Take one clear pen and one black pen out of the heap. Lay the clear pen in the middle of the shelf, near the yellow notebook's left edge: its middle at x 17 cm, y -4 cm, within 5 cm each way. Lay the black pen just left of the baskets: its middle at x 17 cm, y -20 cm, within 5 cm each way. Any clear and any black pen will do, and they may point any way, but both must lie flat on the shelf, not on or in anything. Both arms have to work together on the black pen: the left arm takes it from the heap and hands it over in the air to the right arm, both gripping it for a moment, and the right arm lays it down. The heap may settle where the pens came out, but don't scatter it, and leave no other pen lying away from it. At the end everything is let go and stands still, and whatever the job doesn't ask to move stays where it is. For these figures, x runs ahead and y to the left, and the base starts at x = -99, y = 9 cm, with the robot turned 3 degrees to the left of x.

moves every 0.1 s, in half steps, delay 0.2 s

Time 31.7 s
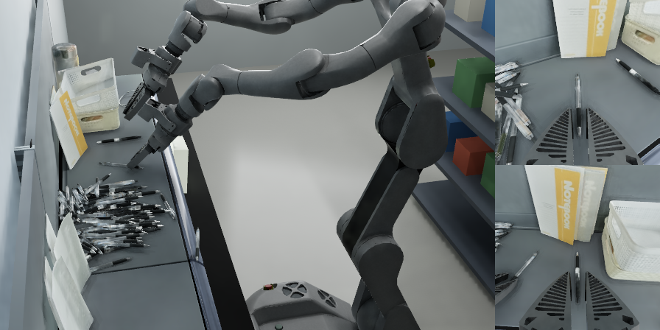C530 R405749747441579483473501596027e525692792 L414767704435575514521500598026e537666655 E500527

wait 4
L511480496
L524460493
L538438488
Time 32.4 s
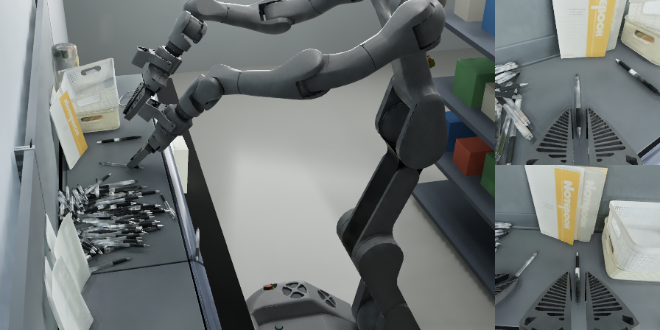C530 R405749747441579483473501596027e525692792 L414766704435575515521500598026e537666654 E500527

L547424482
L543432483
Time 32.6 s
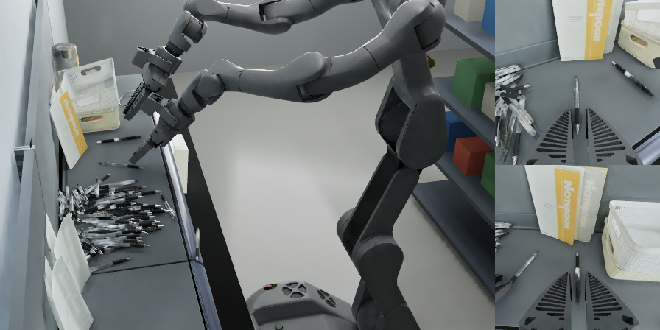C530 R405749747441579483473501596027e525692792 L417761704435574515521499598026e538666648 E500527

L536446486
L520474492e514510476
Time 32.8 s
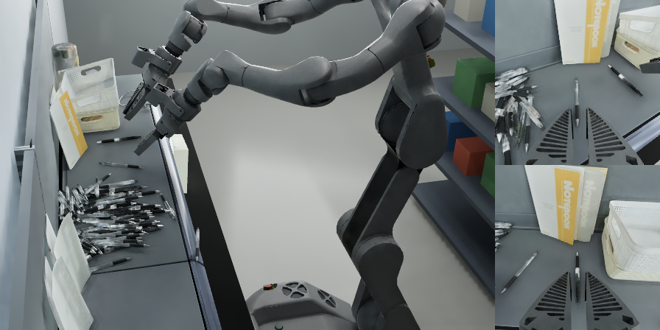C530 R405749747441579483473501596027e525692792 L421753703435574515521499598026e541666641 E500527

L507492495e508510492
L506508499
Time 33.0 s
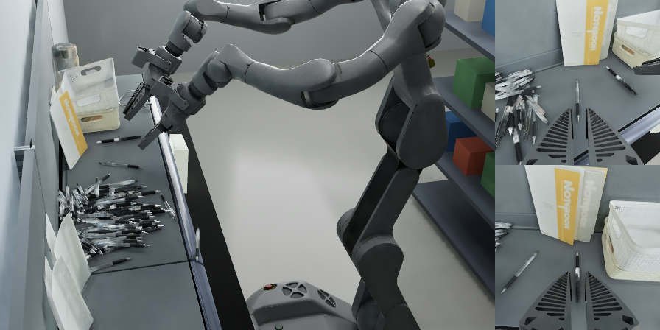C530 R405749747441579483473501596027e525692792 L424748702435574515521499598026e542666637 E500527

L504502501
hold
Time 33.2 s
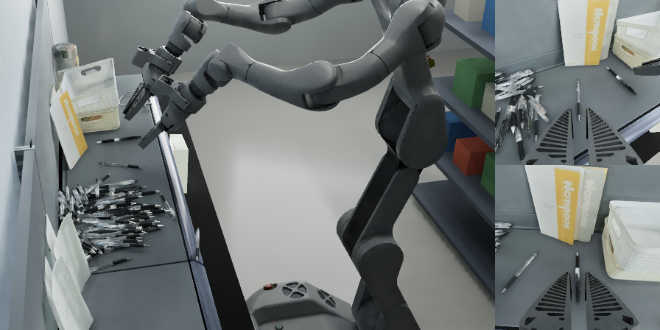C530 R405749747441579483473501596027e525692792 L425748701435575515521499598026e543667636 E500527

hold
hold
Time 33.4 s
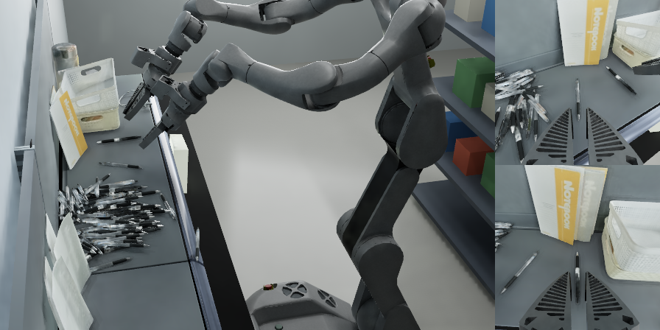C530 R405749747441579483473501596027e525692792 L425748702435575515521499598026e543667636 E500527

hold
hold
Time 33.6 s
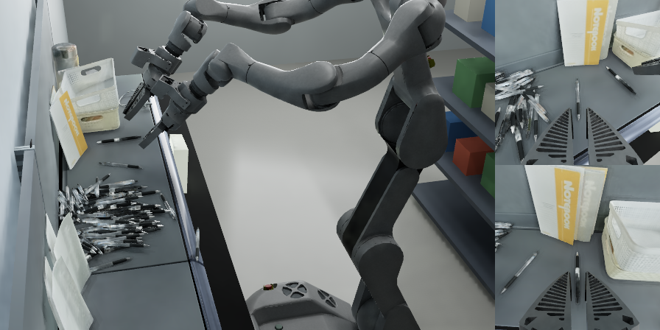C530 R405749747441579483473501596027e525692792 L425748702435574515521499598026e543667636 E500527

hold
hold
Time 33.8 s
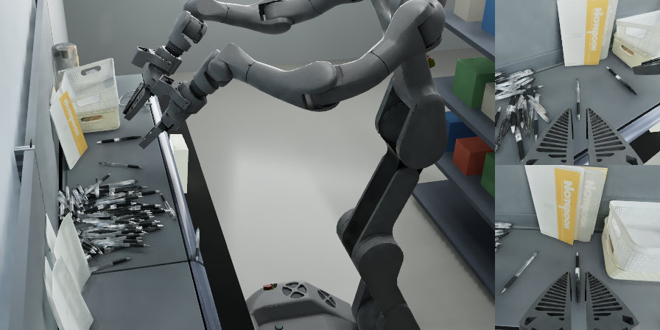C530 R405749747441579483473501596027e525692792 L425748702435574514521500598026e543667636 E500527

hold
hold
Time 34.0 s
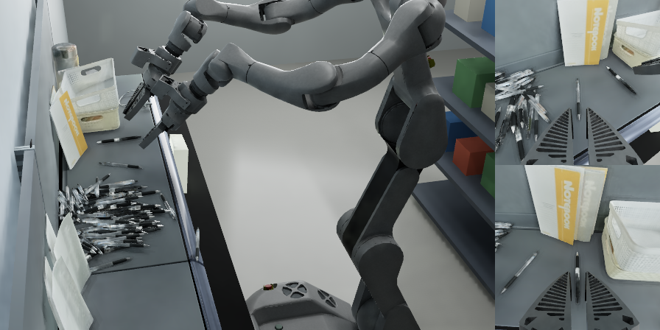C530 R405749747441579483473501596027e525692792 L425748702435574514521500598026e543667636 E500527

hold
hold
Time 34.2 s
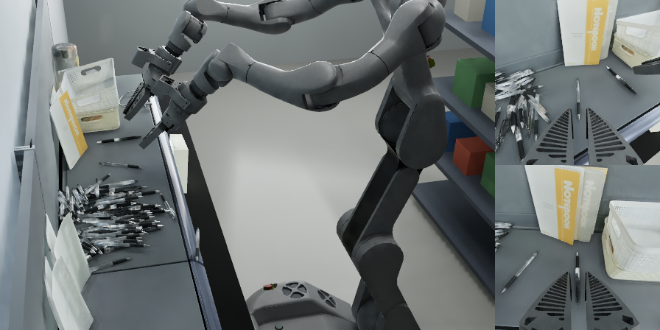C530 R405749747441579483473501596027e525692792 L425748702435575514521500598026e543667636 E500527

hold
hold
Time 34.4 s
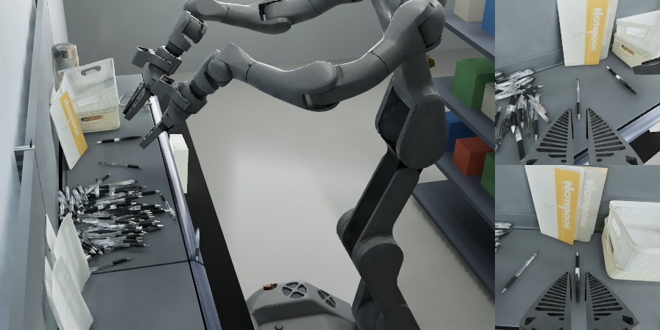C530 R405749747441579483473501596027e525692792 L425748702435575514521500598026e543667636 E500527

hold
hold
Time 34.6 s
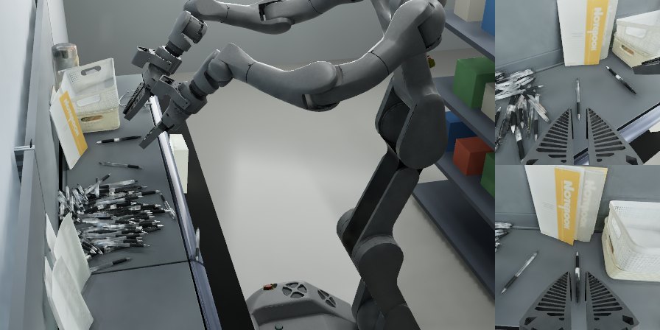C530 R405749747441579483473501596027e525692792 L425748702435575514521500598026e543667636 E500527

done
